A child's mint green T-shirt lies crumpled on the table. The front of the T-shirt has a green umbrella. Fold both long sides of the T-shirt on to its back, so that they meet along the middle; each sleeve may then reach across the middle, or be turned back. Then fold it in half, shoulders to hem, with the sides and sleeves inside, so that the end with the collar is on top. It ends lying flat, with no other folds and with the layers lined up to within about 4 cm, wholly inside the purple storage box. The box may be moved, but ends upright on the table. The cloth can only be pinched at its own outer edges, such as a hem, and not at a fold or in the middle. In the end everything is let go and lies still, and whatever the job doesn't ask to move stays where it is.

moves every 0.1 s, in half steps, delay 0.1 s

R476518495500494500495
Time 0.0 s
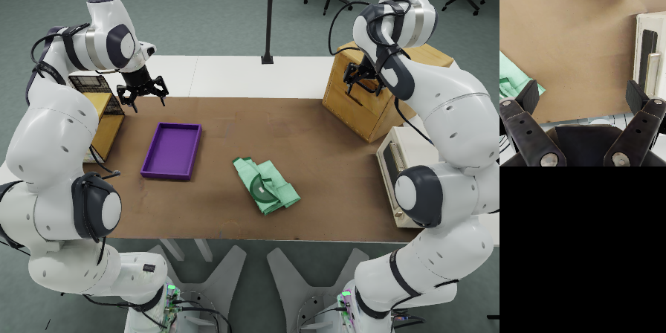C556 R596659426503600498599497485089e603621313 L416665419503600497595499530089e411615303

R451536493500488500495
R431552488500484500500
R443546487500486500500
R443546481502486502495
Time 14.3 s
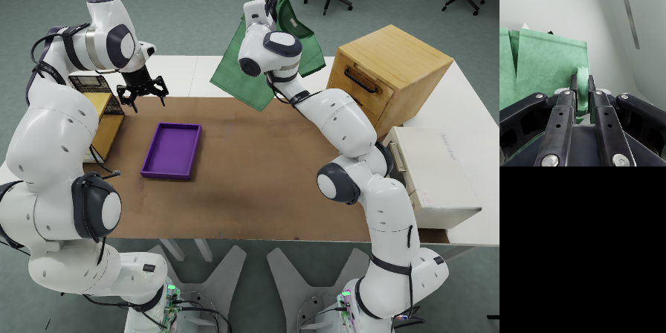C556 R523606500524481595542414472012e571655347 L416665419502600497595499530089e411615303

hold
hold
hold
hold
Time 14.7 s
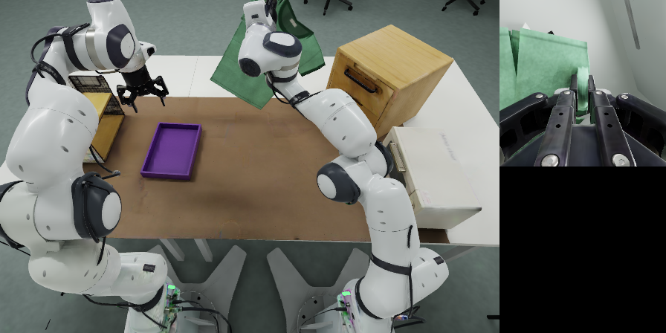C556 R523606500524481595542413472012e571655347 L416665419502600497595499530089e411615303

hold
hold
hold
hold
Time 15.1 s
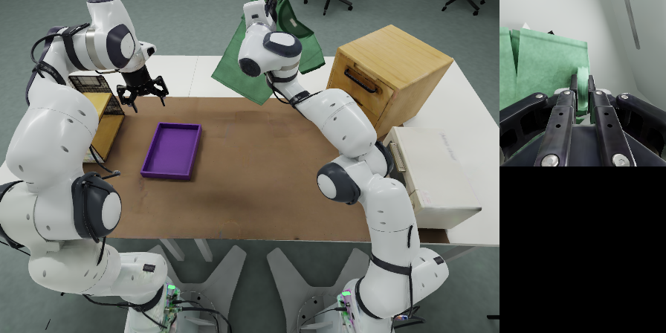C556 R523606500524482595542413473012e571655347 L416665419502600497595499530089e411615303

hold
hold
hold
hold
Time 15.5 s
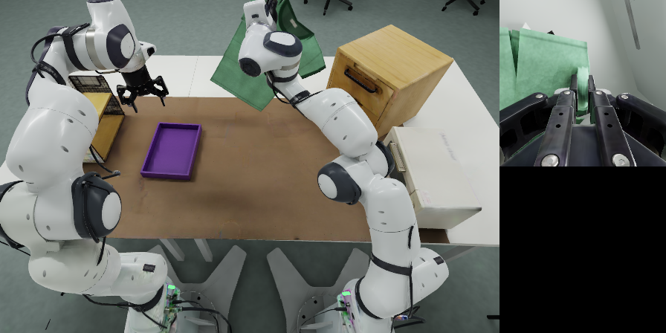C556 R523606500524482595542413473012e572654346 L416665419502600497595499530089e411615303

hold
hold
hold
hold
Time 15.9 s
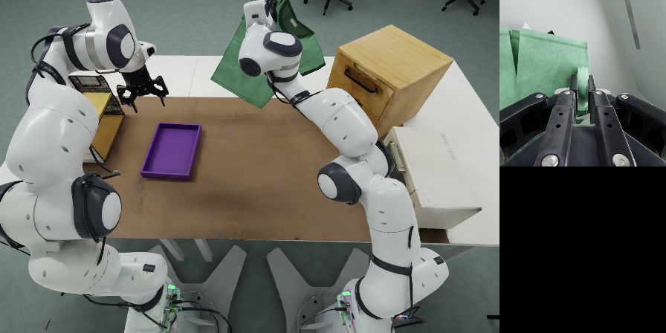C556 R523606500524482595542413473012e572654346 L416665419502600497595499530089e411615303

hold
hold
hold
hold
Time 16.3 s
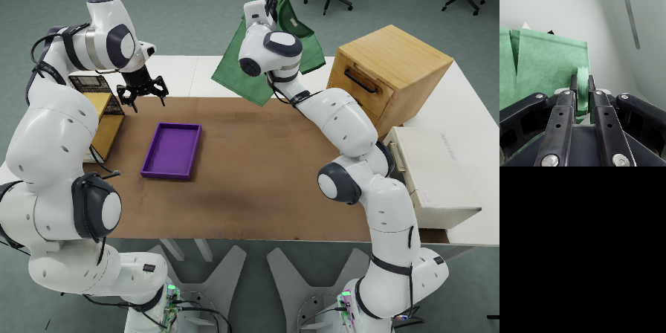C556 R523606500524482595541413473012e572654346 L416665419502600497595499530089e411615303

hold
hold
hold
hold
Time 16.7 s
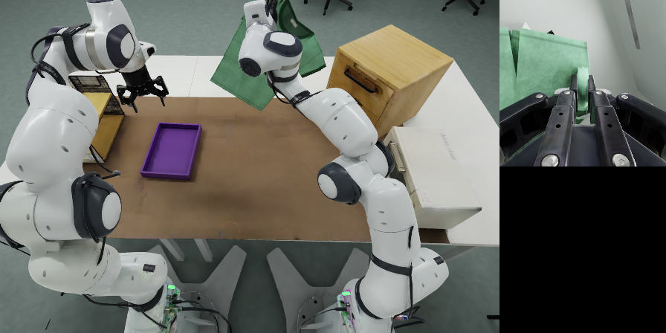C556 R523606500524482595542413473012e572654346 L416665419502600497595499530089e411615303

hold
hold
hold
hold
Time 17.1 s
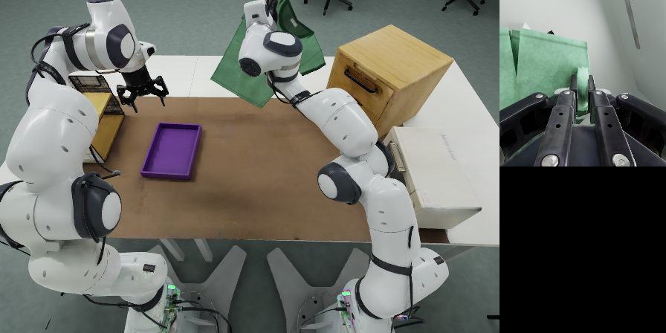C556 R523606500524482595542413473012e572654346 L416665419502600497595499530089e411615303

hold
hold
hold
hold
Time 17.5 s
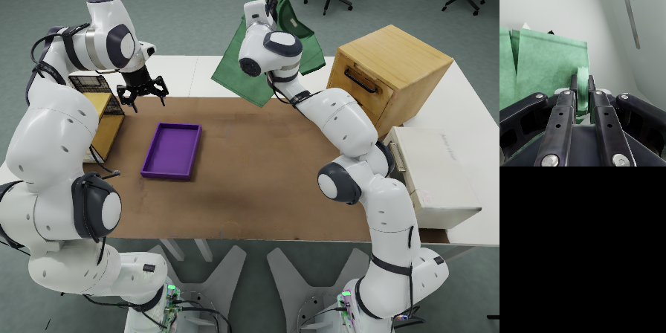C556 R523606500524482595542413473012e572654346 L416665419502600497595499530089e411615303

hold
hold
hold
hold
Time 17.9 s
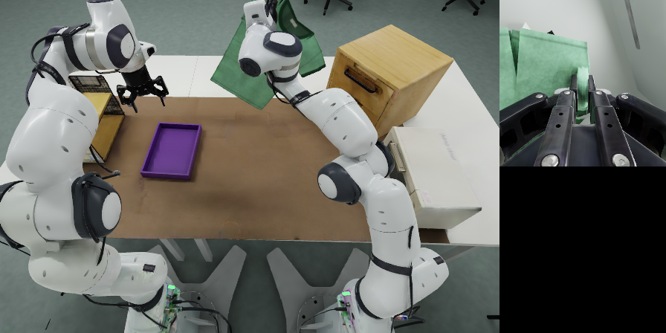C556 R523606500524482595542413473012e572654346 L416665419502600497595499530089e411615303

hold
R495510476
R494512472
R493522446
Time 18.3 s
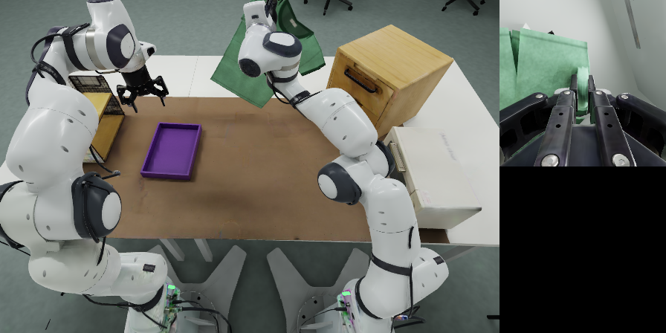C556 R522607499524482595543414473012e572651344 L416665419502600497595499530089e411615303

R495526426498502496490
R502524430
R503532416496502494490
R502538408496500494490
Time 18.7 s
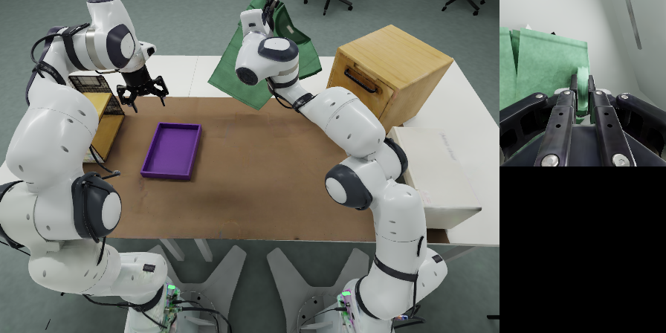C556 R520609493523482596543414473012e574643337 L416665419502600497595499530089e411615303

R500546398494498494490
R501536412496498494490
R498536408494498492490
R496538404494496492490
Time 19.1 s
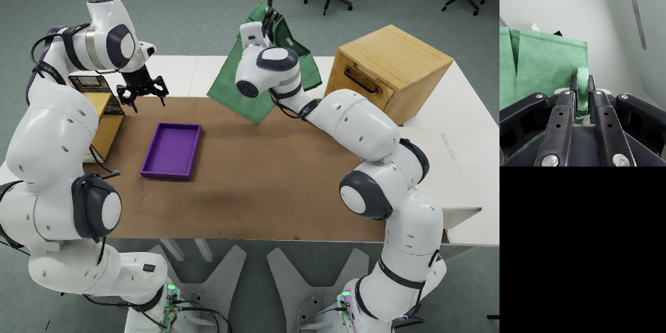C556 R519616482522486597543412478012e578632326 L416665419502600497595499530089e411615303

R492544396491494491490
R493532412496496492490
R492532410496496492490
R488534407495494490490
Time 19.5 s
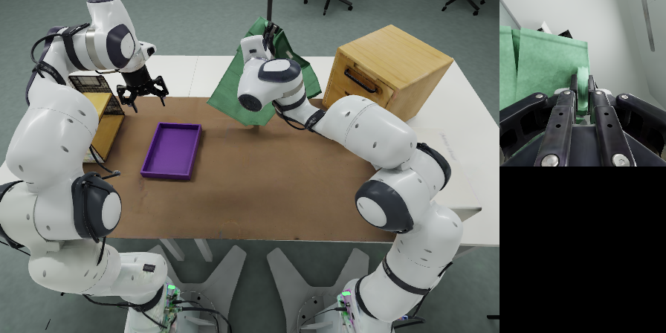C556 R518622471519491598541410484012e582625316 L416665419502600497595499530089e411615303

R484540401493492490490
R485528415496494492490
R485528413496494492490
R482532411493494490490
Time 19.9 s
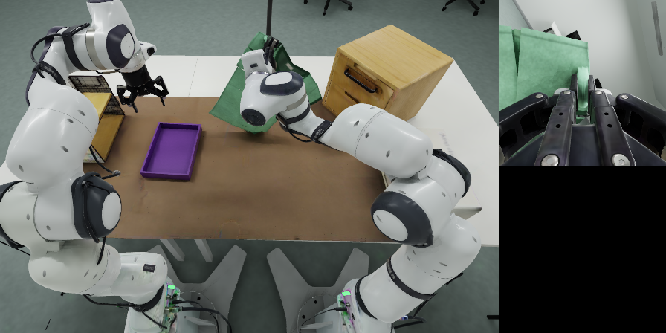C556 R517628462516495599540409489012e586622309 L416665419502600497595499530089e411615303

R480540405491494491490
R483530421494494492490
R483532419494494492490
R483536417494494492490
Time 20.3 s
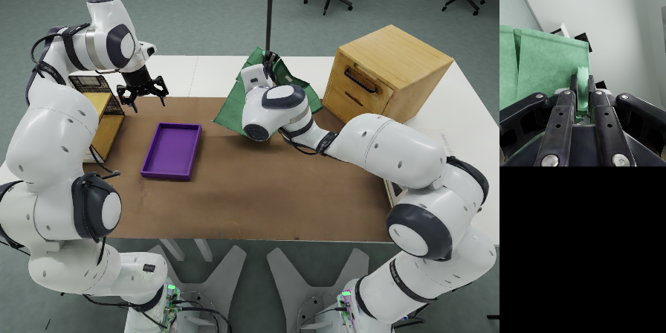C556 R516635452512499599537407495012e590619303 L416665419502600497595499530089e411615303

R481544411491494491490
R481532425494494492490
R481532423494494492490
R481534421491494491490
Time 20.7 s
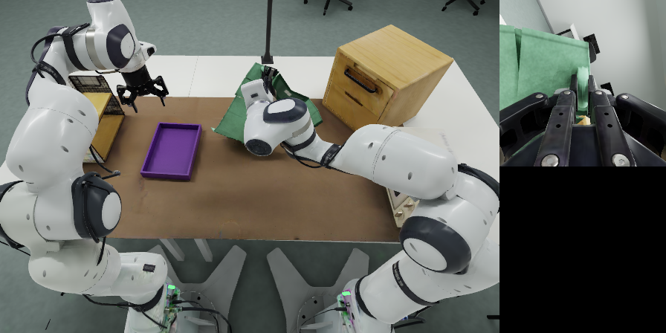C556 R515644441509505599535406502012e593617296 L416665419502600497595499530089e411615303

R479540413491494491490
R479528427493494490490
R481528427493494488490
R481530425493494488490
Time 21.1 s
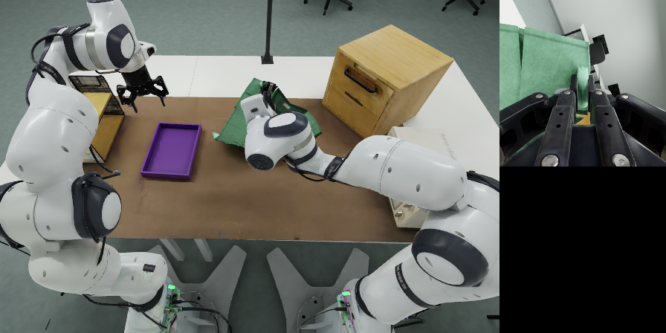C556 R513651433506510599534406507012e596617292 L416665419502600497595499530089e411615303

R479538419491492487490
R480526431493492488490
R480528431493492488490
R479532427493492486490
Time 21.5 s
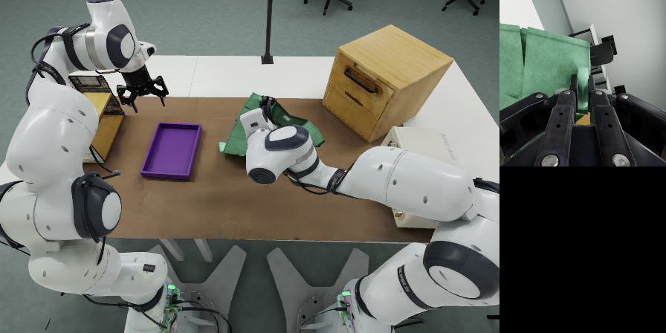C556 R512660423504516599532406514012e599616287 L416665419502600497595499530089e411615303

R475540421491492487490
R476528435493492488490
R476528435493492488490
R478530433493492486490
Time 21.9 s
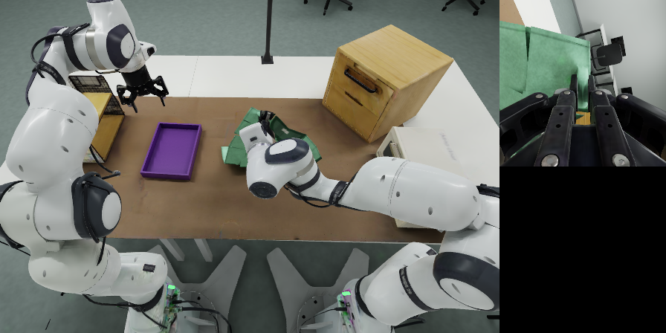C556 R511668414502522598529406520012e600616284 L416665419502600497595499530089e411615303

R475540425491490487490
R476526437495492488490
R476528437495490488490
R478532435493490486490
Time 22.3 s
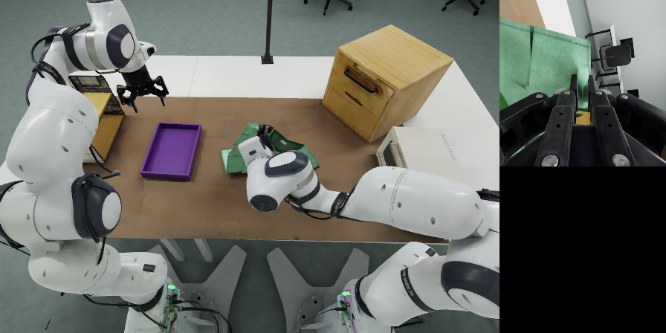C556 R510676406501527596526407526012e602616281 L416665419502600497595499530089e411615303

R475540427491490487490
R476526439495492488490
R474528439495490488490
R476534439493490488490
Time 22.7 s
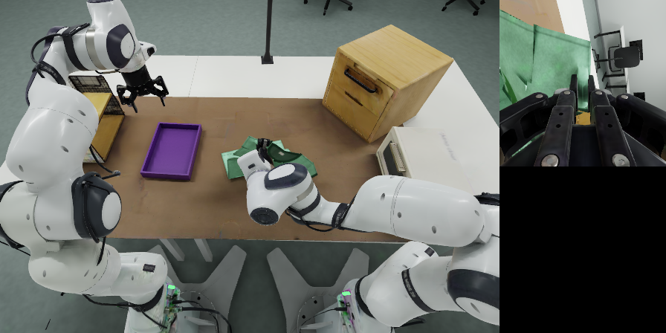C556 R509686397499533594522408532012e603616280 L416665419502600497595499530089e411615303

R476544433491490487490
R477530445495492488490
R475532445495490488490
R474538443493490488490
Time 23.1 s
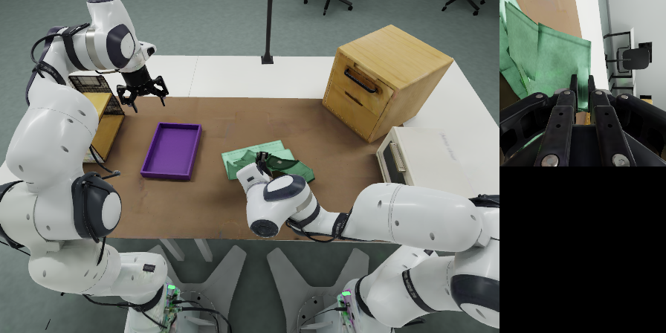C556 R508694390498538593519409537012e603616279 L416665419502600497595499530089e411615303

R472548438491490489490
R473534450493492488490
R471538450493490488490
R469546448493490488490
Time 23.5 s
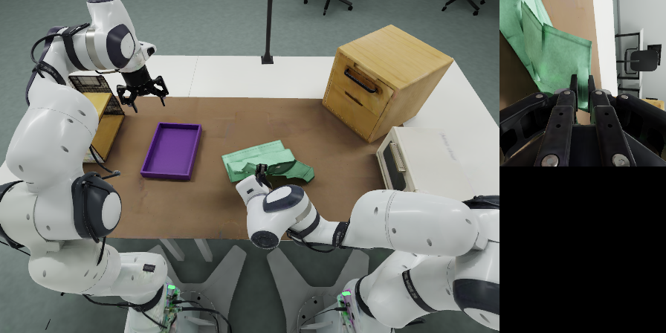C556 R508703382498543590516411542012e602616278 L416665419502600497595499530089e411615303

R464558442491490487490
R465546452493490488490
R463546450493490490490
R463550446491492491490
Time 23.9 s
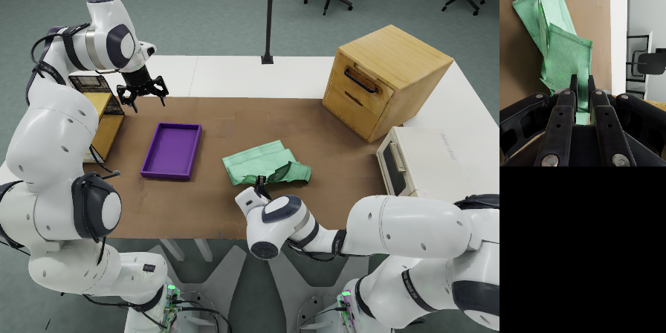C556 R507712375497547588511413547012e601616279 L416665419502600497595499530089e411615303

R460558436489492491490
R461544446492492493490
R461542444494492492490
R460544438492492493490
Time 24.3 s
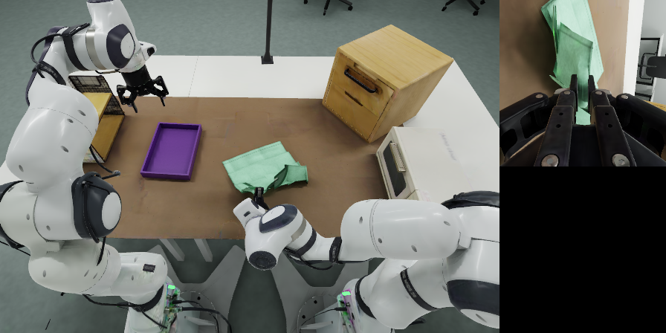C556 R506721368497553585507415553012e599616280 L416665419502600497595499530089e411615303

R460548430492492493490
R462538440494494492490
R465532446496494494490
R465526452496494494490
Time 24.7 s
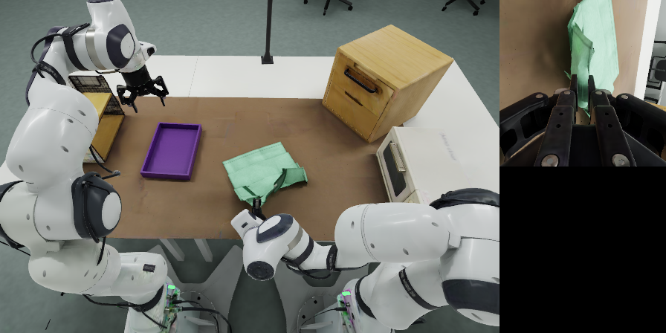C556 R504729359497558581503419558012e596616282 L416665419502600497595499530089e411615303

R467522456498494494490
R467516458498496494490
R468512464500496496490
R468508468500496496490
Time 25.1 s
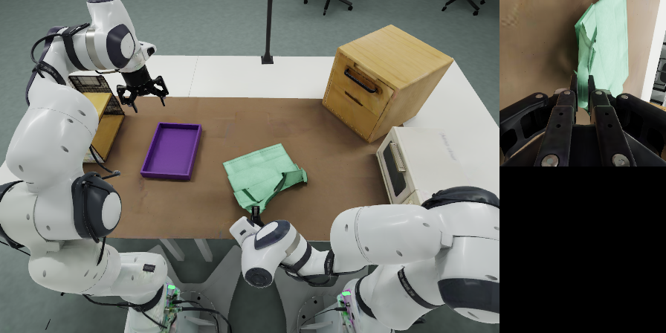C556 R503734354498561580501420561012e594617283 L416665419502600497595499530089e411615303

R468504472
R468504474
R468502474500496496490
R468502472
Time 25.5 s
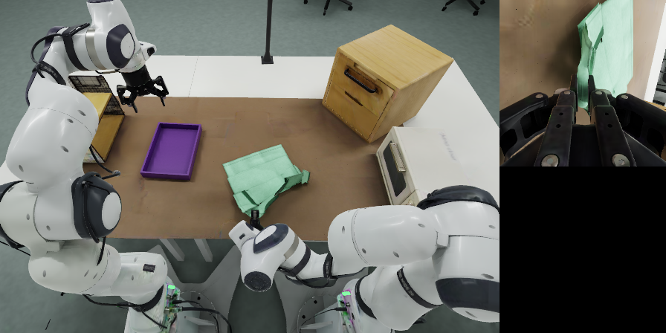C556 R503736351498562579500421562012e593617283 L416665419502600497595499530089e411615303

R468498476
R469494482502496498490
R469492486
R469490488
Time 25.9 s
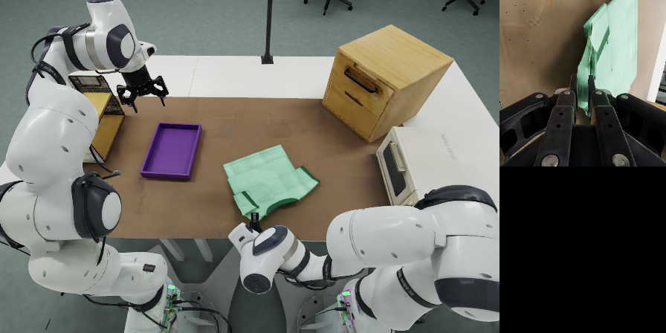C556 R503737350498562578500422562012e592617283 L416665419502600497595499530089e411615303

R469490488504496498490
R469490488504496498490
R471492490
R478494493
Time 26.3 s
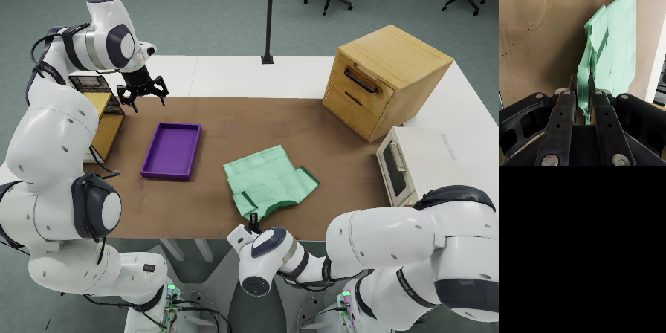C556 R502736349498562579499421562012e592617283 L416665419502600497595499530089e411615303

R486498499
R494500502
hold
hold
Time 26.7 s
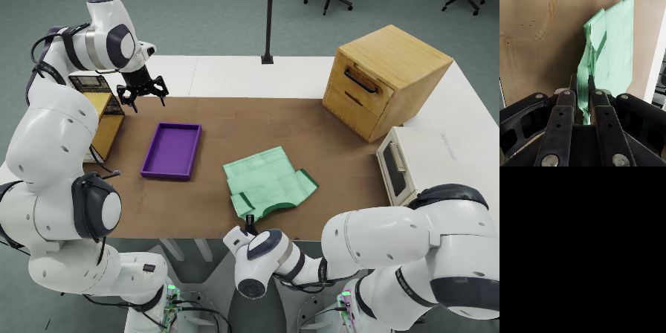C556 R499736348498561579498421561012e590617284 L416665419502600497595499530089e411615303

hold
R502498502
hold
hold
R502498502
R502498502
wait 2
L522520505500512500495
L545538507500522500495
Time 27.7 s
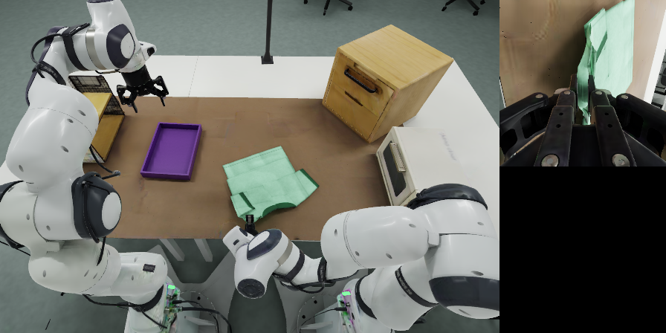C556 R499736348498561579498421561012e590617284 L416666419502600497596499529089e411615303

L559552510502530500495
L571562514502534500495
L573566516504536500500
L567564514504536500500
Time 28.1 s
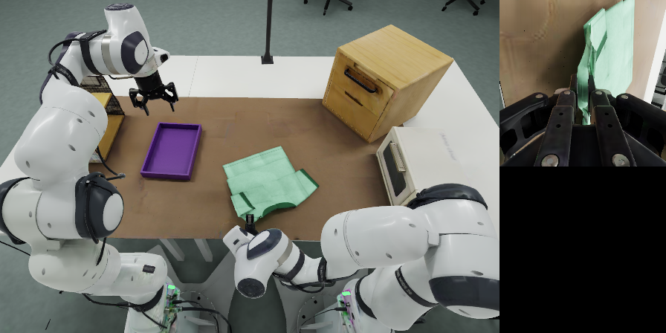C556 R499736348498561579498421561012e590617284 L426673420502600496599499514080e412615304

L565564514504536500495
L567564514504538500500
L563560514504536500500
L565562514504536500495
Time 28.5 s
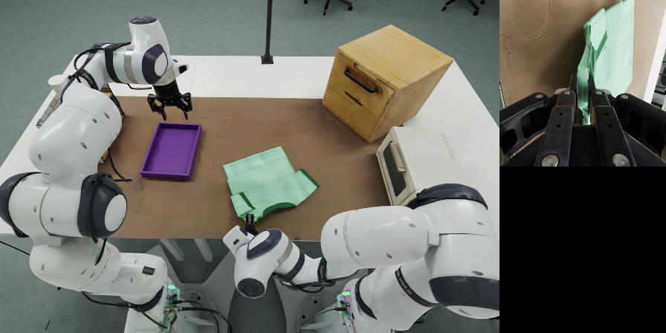C556 R499736348498561579498421561012e590617284 L436682422501600496600498497075e414616306

L565564516504538500500
L561560514504536500500
L563562514504538500495
L565564516504538500495
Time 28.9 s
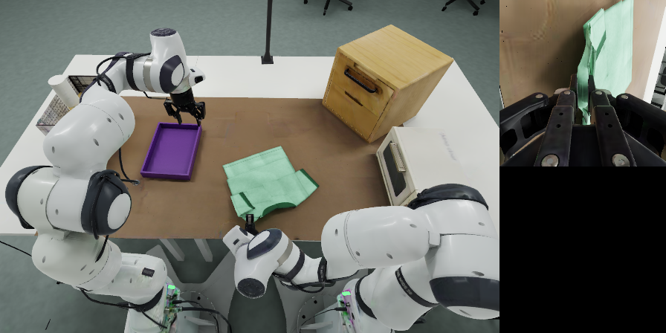C556 R499736348498561579498421561012e590617284 L445690423502600496598498481071e415616309

L563560516504536502495
L563562516504536502494
L565564518504538502495
L559560516504538502495
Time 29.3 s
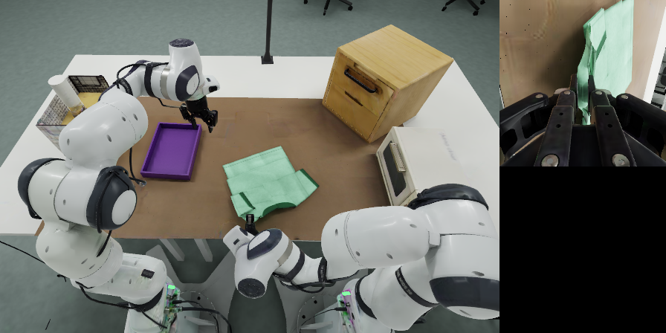C556 R499736348498561579498421561012e590617284 L456698424502600496593497465064e417618313

L561562518504538504495
L561562518506540504500
L559558518506538504500
L563560520504538502495
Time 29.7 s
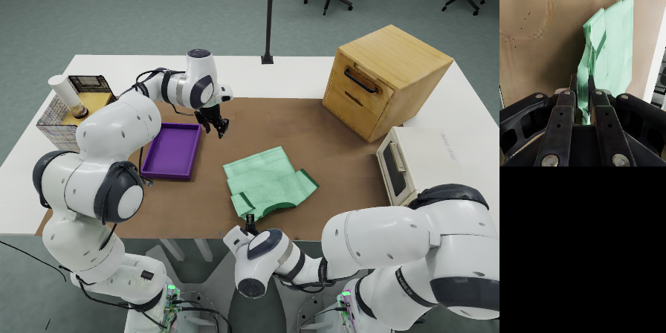C556 R499736348498561579498421561012e590617284 L466707426501600496586497448057e419619319

L565562522504538502500
L563558522504536502500
L566558526504538502495
L570556528504540502500
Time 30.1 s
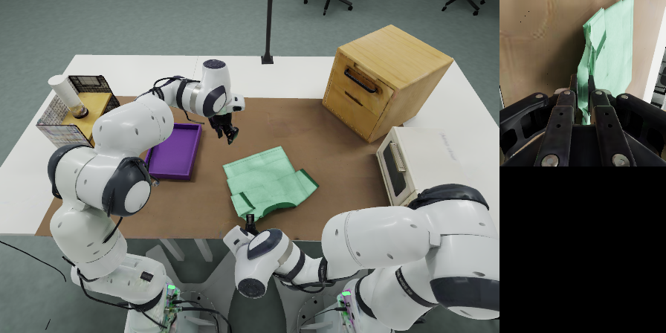C556 R499736348498561579498421561012e590617284 L477718427501600497574497433052e422622325

L568552530504538502500
L572556530504538502495
L574558532504538500500
L570556530504538500500
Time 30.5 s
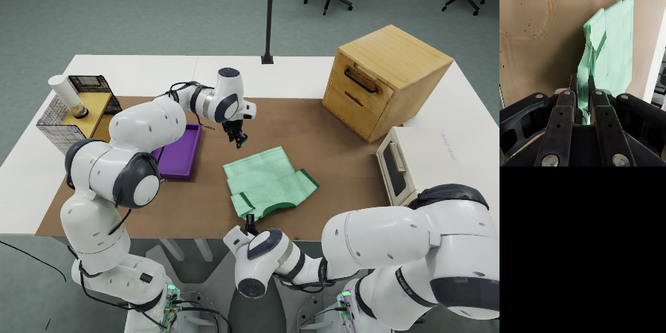C556 R499736348498561579498421561012e590617284 L486725428500600497562498422046e425626330

L568562530504536500495
L564562530504534500500
L560560528504532500500
L544542525504524500500
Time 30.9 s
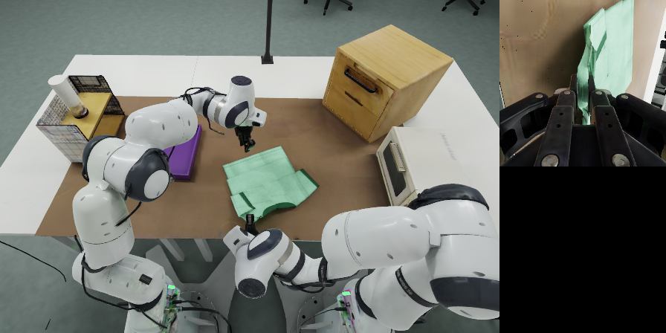C556 R499736348498561579498421561012e590617284 L495734430500600498548498412039e429631337

L533538522504518502500
L523534521504514502500
L519534519504512502500
L517532517504510500500
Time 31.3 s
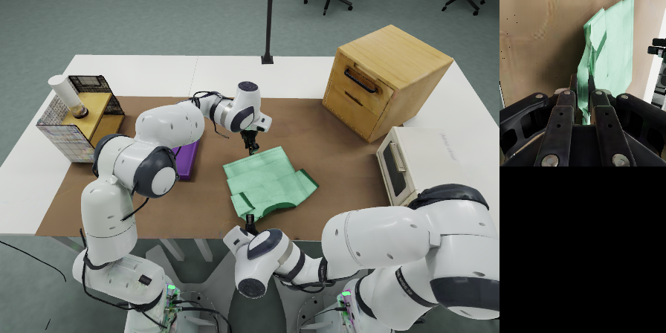C556 R499736348498561579498421561012e590617284 L500741431500600498541498409039e431635341

L517528515504510500500
L515524515504508500500
L515520513504508502500
L513520513504508502500
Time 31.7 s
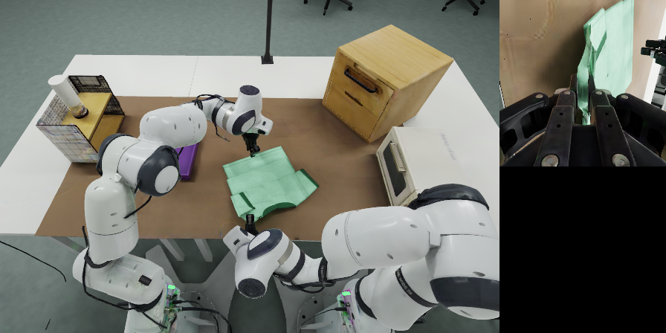C556 R499736348498561579498421561012e590617284 L501745431500600498539498408039e432636343

L513520513504508502500
L513516513504508500500
L511510513504506500500
L509506513504506500500
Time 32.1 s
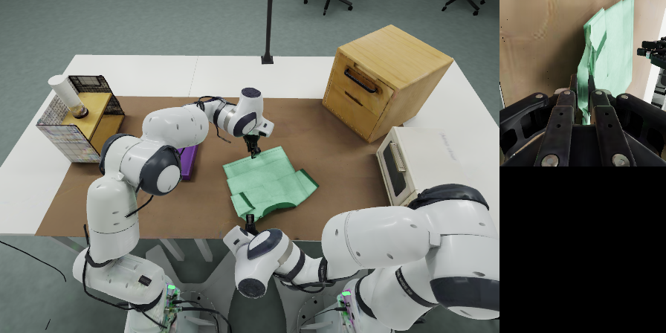C556 R499736348498561579498421561012e590617284 L502747431500600498538498407039e433638344

L507502512504504500500
L507502512504504502500
L507502512504504502500
L505502510
